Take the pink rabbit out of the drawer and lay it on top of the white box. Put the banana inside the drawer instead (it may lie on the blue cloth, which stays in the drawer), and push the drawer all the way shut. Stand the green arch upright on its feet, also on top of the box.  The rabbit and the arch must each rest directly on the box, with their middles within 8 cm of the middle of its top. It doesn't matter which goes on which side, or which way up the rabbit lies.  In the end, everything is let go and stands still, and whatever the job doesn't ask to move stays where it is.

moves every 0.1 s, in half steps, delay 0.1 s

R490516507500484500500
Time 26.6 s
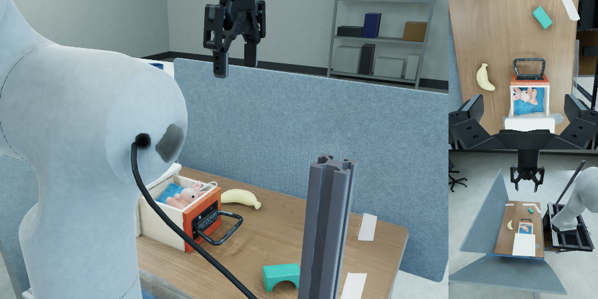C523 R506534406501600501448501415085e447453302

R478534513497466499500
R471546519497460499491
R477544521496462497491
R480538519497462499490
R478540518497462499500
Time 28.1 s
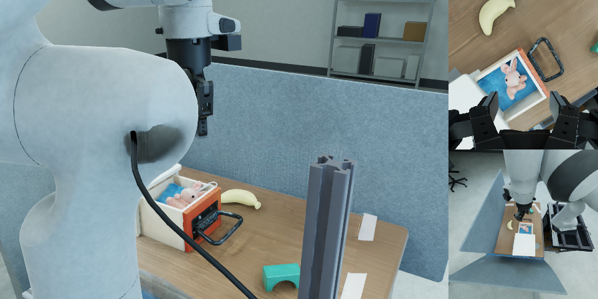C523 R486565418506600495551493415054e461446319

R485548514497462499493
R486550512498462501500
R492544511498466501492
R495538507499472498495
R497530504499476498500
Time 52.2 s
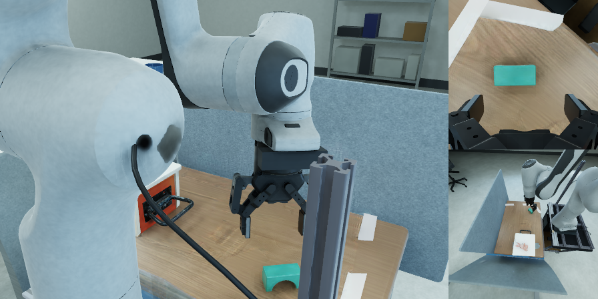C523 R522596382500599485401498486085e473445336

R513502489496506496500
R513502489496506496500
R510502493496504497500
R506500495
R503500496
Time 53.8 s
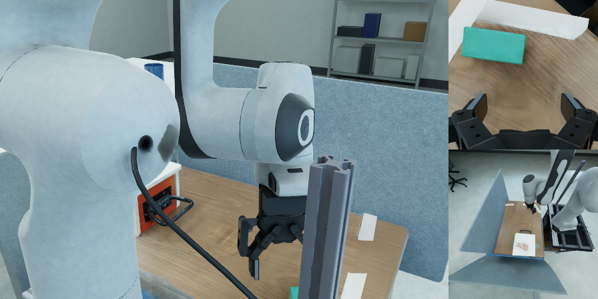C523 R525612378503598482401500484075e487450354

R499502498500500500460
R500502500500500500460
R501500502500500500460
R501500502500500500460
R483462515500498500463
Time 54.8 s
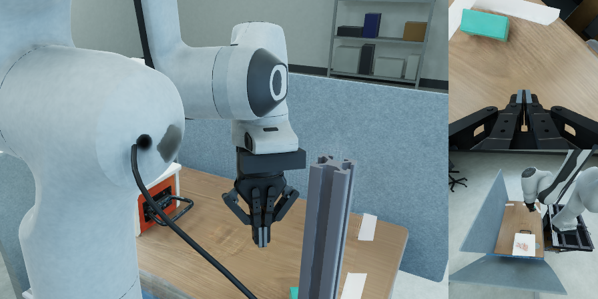C523 R514599387504598482403500476001e472445339

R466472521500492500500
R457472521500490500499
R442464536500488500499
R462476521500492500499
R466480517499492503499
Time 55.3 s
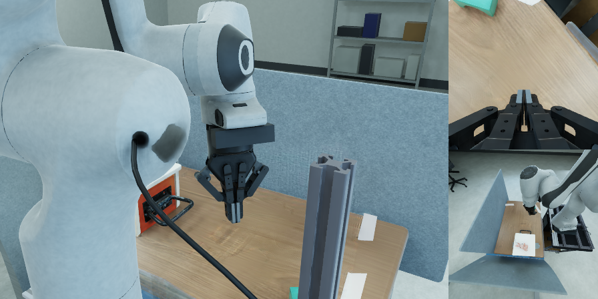C523 R504591394507598483405501468001e466444332

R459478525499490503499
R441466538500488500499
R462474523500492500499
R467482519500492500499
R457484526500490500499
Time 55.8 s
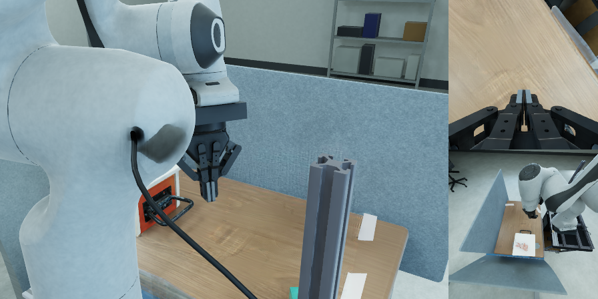C523 R495586400507598483408500460001e463444328

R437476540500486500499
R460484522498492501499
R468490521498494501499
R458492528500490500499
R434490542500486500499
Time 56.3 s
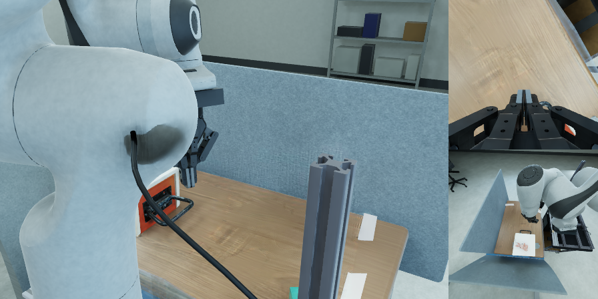C523 R484583407509598484413500451001e462445328

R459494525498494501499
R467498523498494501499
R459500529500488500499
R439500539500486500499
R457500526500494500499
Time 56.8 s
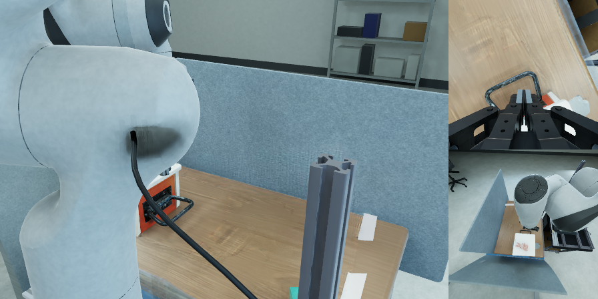C523 R468582417511598486419501441001e462444333

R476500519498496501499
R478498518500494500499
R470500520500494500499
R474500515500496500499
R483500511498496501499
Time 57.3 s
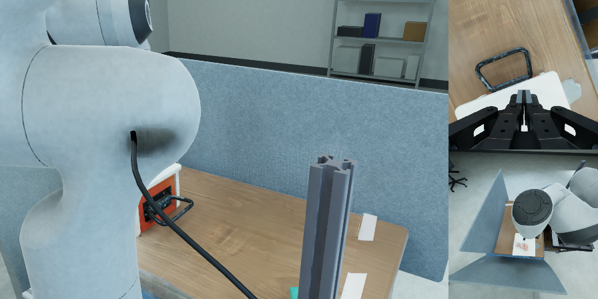C523 R462582421512598486422500437001e461444338

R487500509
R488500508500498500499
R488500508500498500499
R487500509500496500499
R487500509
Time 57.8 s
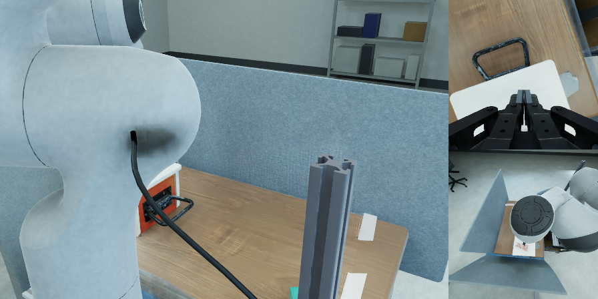C523 R459582423512598486424500435001e461445340

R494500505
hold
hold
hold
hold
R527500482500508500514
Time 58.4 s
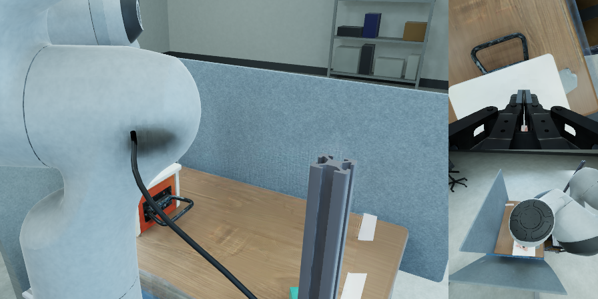C523 R457582424512598486424500435001e461445341

R551500468500516500513
R561498461501516502510
R556498463503514501516
R554500464503516501514
R556502463500516500514
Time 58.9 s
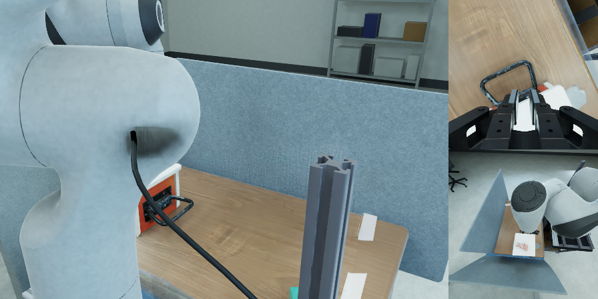C523 R471582416509598484415500447021e462444334

R556500465500514500522
R556500465500514500514
R556500463502514499513
R557500463502516499518
R557500463502516499514
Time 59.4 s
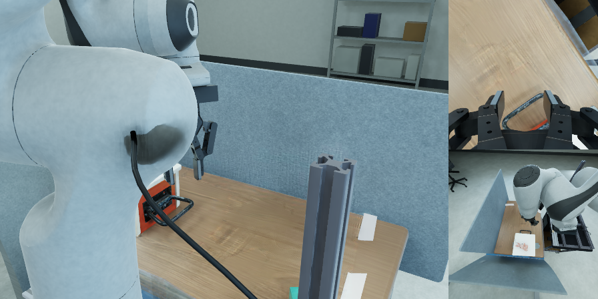C523 R485582406507598483408500460043e462444328

R556500465500514500514
R556500465500514500521
R554500464502516499514
R552500465502514499512
R531500478502506499500
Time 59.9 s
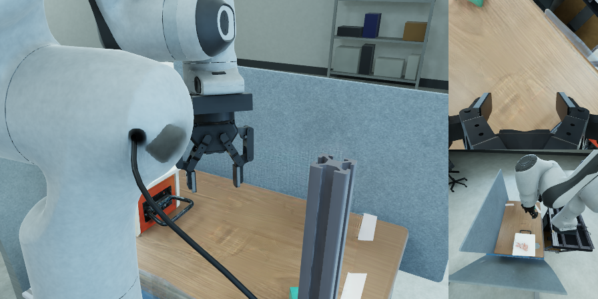C523 R500582397504598482403500475071e461445325

R522500487500506500514
R524500486500508500514
R530500480500508500511
R524500486
R515500490499504498500
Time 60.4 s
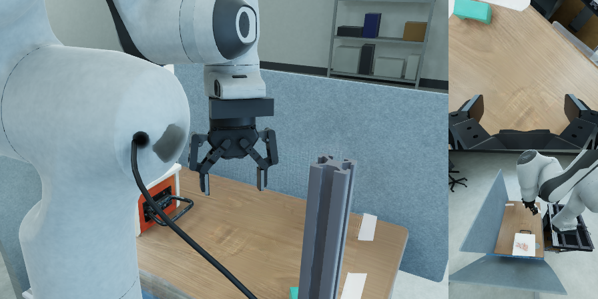C523 R506582393503598482402499480085e461445324

R513500491
R513500491500504500500
R513500491
R514500493500502500500
R511500495
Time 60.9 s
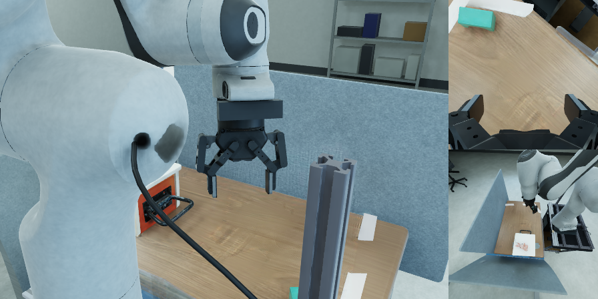C523 R509582391503598482401500484085e461445324

R505502497
hold
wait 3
R521510480503504501500
R540522460504508500500
R543524456504508500500
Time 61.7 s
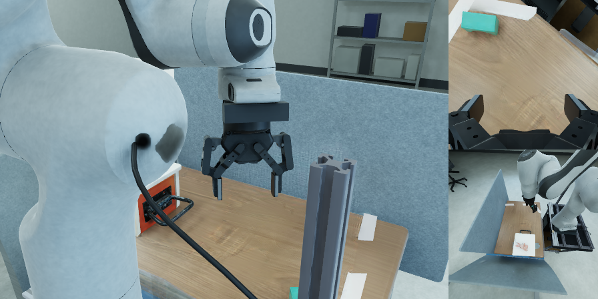C523 R514584387502599483401500487085e462445325

R539524461504506500500
R538522463504506500500
R539522461504506500500
R538522459504506500500
R536520464504506500500
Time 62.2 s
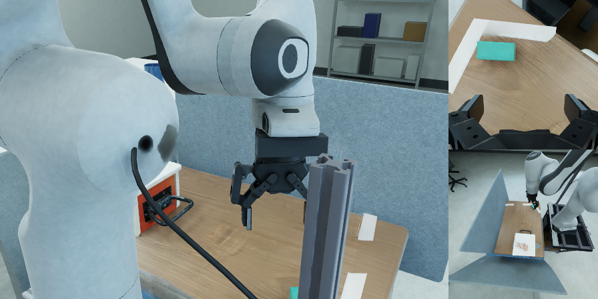C523 R524590377501599487400500494085e465445327

R538520463504506500500
R521512480
R514508488
R515508486502502499500
R521512480
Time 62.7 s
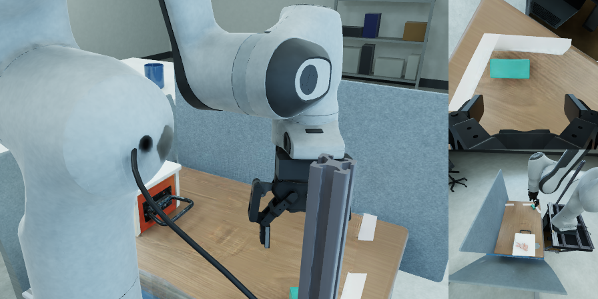C523 R530593371501599489400500497085e469444330

R516510483503502501500
R511506490
R510504493502502499500
R510504493
R511506490500502500500
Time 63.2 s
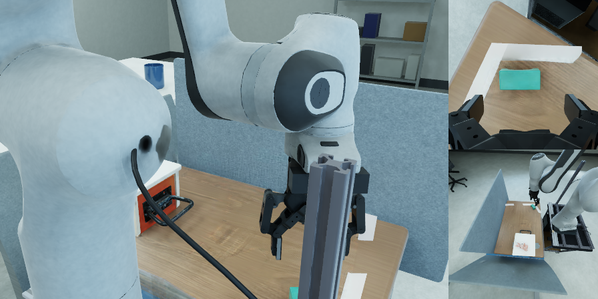C523 R533595367501600490400501499085e472445331

R511506490
R508504494
hold
hold
hold
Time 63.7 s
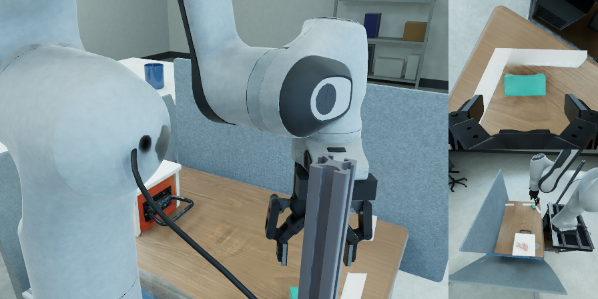C523 R535596366500599490400500500085e476445334

hold
R497530499
R496558497
R498552496
R504540500502500499494
R505532502502500499494
R499542498501500502495
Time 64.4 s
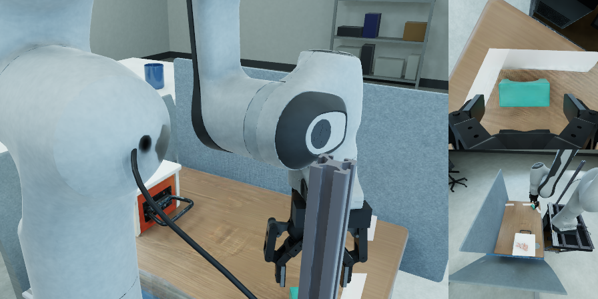C523 R534607365500600491400500499079e485447343

R499538498
R504514504500500500460
R503504501500500500460
R500502500500500500460
R500502500500500500460
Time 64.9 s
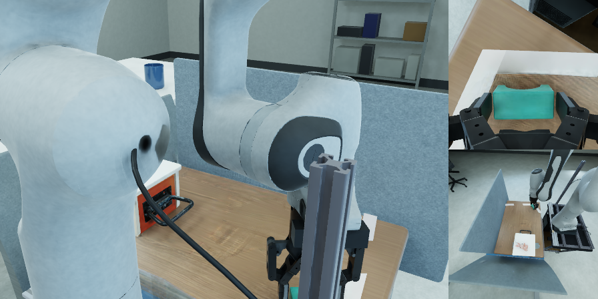C523 R534612365500600491400500499058e491450349

R501500502500500500460
R500502500500500500460
R486462521500498500460
R472424543500496500460
R457420557500492500490
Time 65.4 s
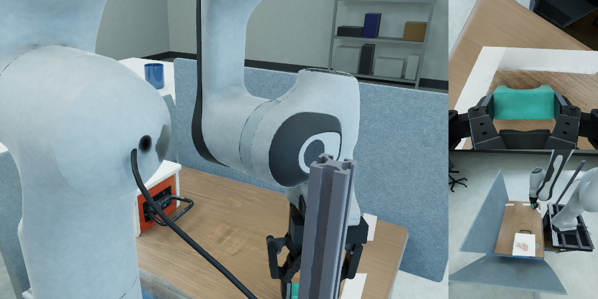C523 R533608368500600491400500498057e488449347

R453452550500488500490
R456484546498488501490
R470488538498492501490
R470476539500492500490
R467474541500490500490
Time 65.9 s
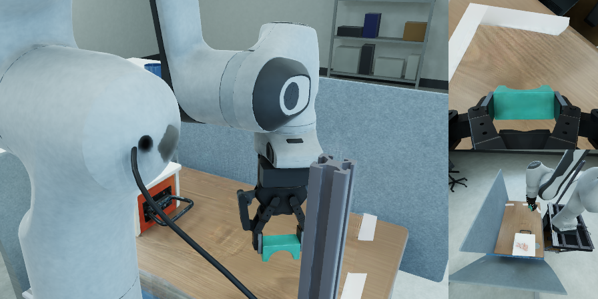C523 R523597381502600491401500487057e473445336

R453470554500486500490
R465478538498492501490
R471478537500492500490
R467476541501488502490
R454470556501486502490
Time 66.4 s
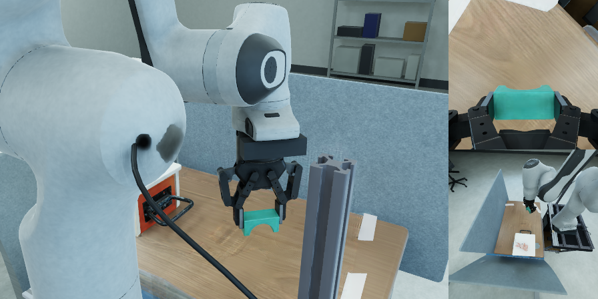C523 R514592392503600492403501476057e468444332

R467478537498492501490
R470480535498492501490
R461480539498488501490
R449472554500486500490
R464478536500492500490
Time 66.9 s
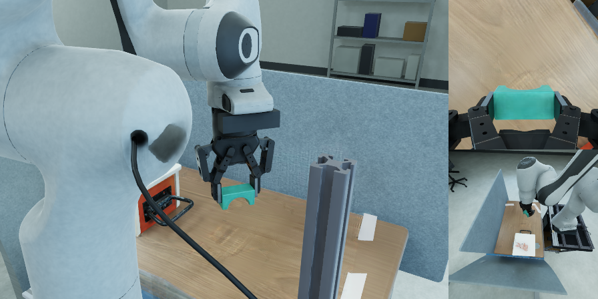C523 R503586404504600492406501465057e466444331

R464484527501492502490
R453486530498490501490
R436482543498488501490
R454486529498492501490
R459492521501492502490
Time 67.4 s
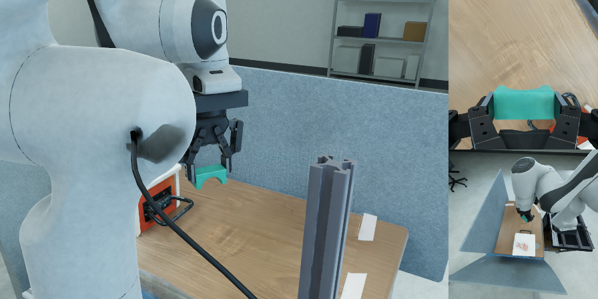C523 R492582413504600492410500457057e464444331

R447496520500488500490
R426494530500486500490
R448496521500492500490
R456498515498492501490
R445500516498488501490
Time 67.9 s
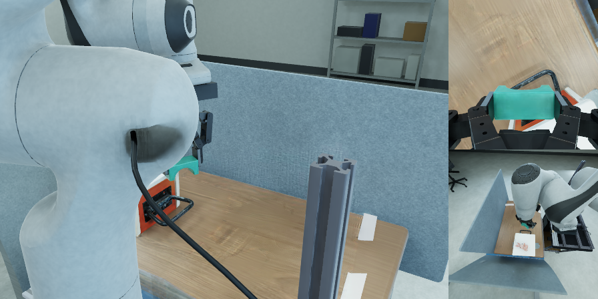C523 R480582418505600492415501448057e463444332

R427498523500488500490
R448498517500492500490
R465498511498494501490
R467498510498494501490
R459498512500494500490
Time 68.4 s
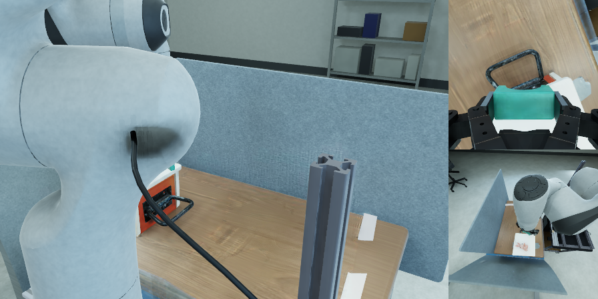C523 R466582422506600493420500440057e462444335

R469498509500496500490
R479500506500496500490
R481500507
R483500506498496501490
R485498505
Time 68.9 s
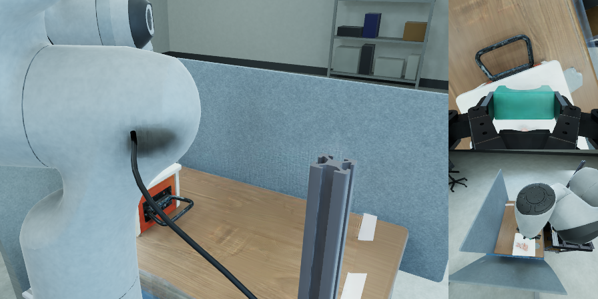C523 R461582423507600493422501437057e461444337

R485498505501498502490
R482498504
R487498502500498500490
R496498500
hold
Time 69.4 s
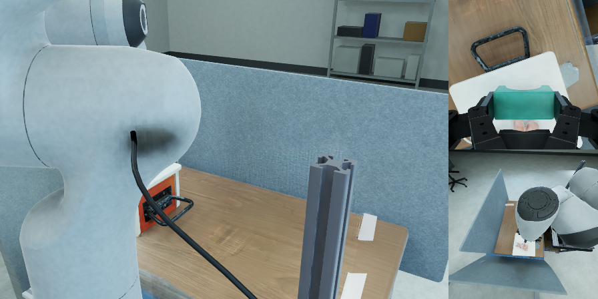C523 R458582424506600493424500435057e461444337

hold
hold
R500512500
R497526499
R498526501
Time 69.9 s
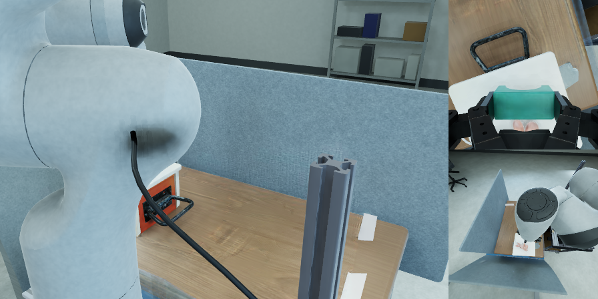C523 R458584424506600493424500435057e461444339

R500516500
hold
hold
R500500500500500500519
R500502500500500500519
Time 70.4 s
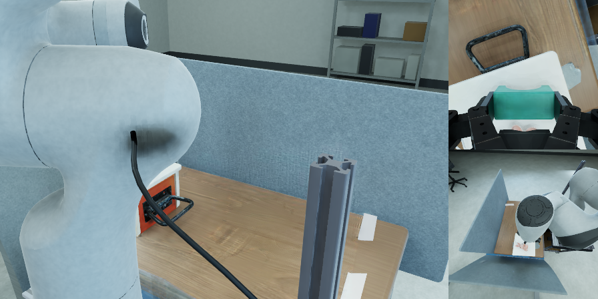C523 R458586424506600493424500435057e461445342

R500502500500500500519
R500502500500500500512
R501470502500500500506
R499438503
R509412496500500500506
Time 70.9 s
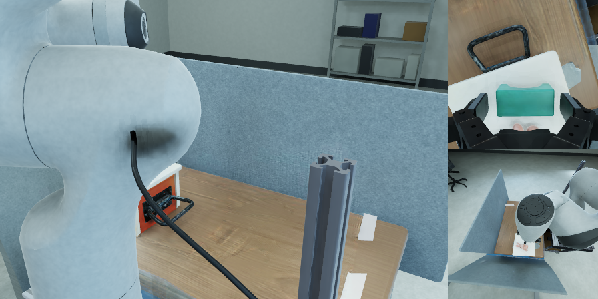C523 R458581425507600493424501435079e461445337

R515414486
R529428477499500503505
R537430475
R525458483
R505486493
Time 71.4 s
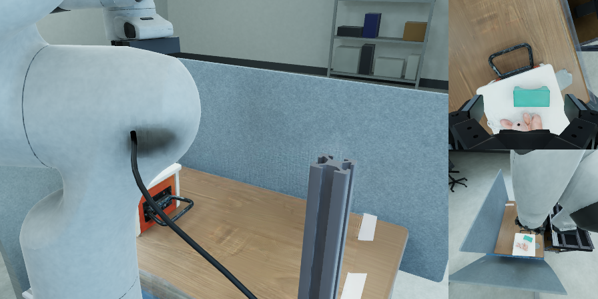C523 R465561421506600494423501436085e461446319

R494508501
R495504503
R496498502
hold
hold
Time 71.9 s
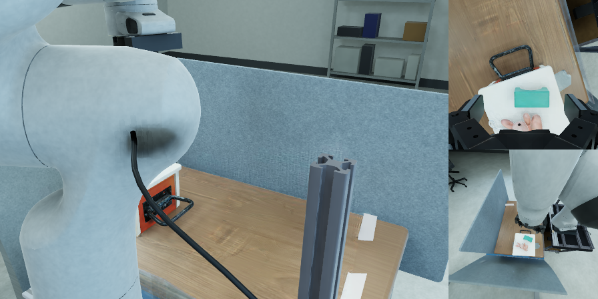C523 R464562421506600493424500435085e460446318

hold
hold
hold
hold
hold
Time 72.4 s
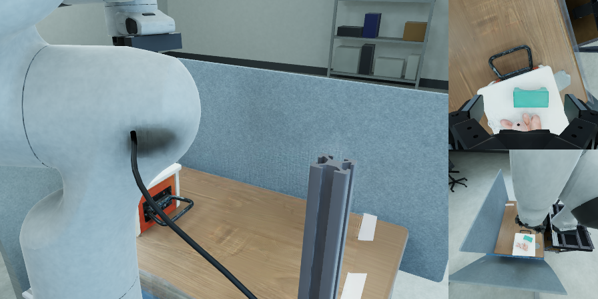C523 R464562421506600493424500435085e461446318

hold
hold
hold
hold
hold
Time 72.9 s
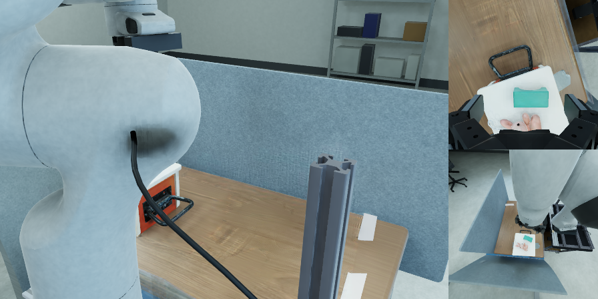C523 R464562421506600493424500435085e461446318

hold
hold
hold
hold
hold
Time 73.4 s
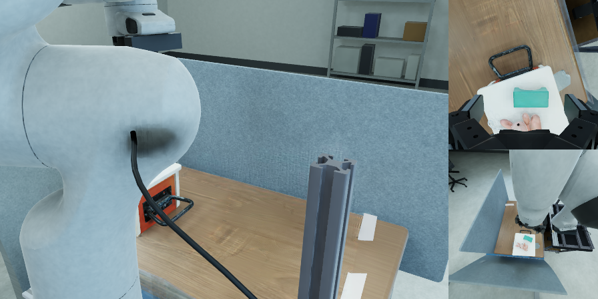C523 R464562421506600493424500435085e461446318

done
